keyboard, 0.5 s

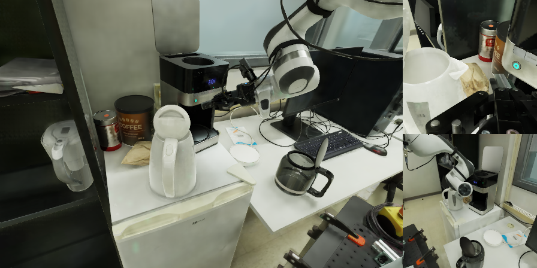R 33 284 613, -93 37 6, 6 0 100, 0. Camera 658, 4 55 84, 100 -7 0

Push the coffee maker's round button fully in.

> a12 w15
